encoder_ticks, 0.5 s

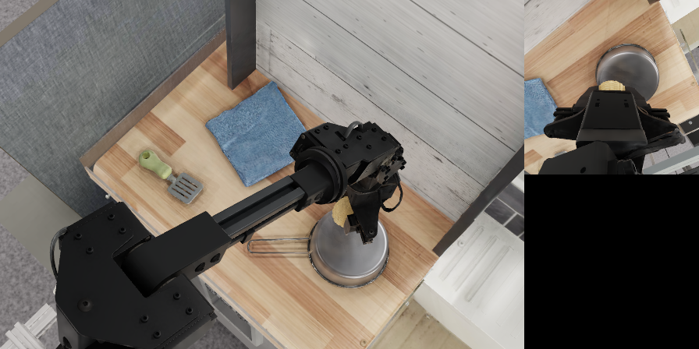R joints -7 16 10 1 60 26, 339 -43 75, -1 -1 -100, -56 -83 1, 33. Camera 96 -132 761, 28 25 -93, 67 -74 0
1971,2235,2164,2065,2730,2346,33

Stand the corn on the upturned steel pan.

1929,2231,2216,2074,2684,2235,26
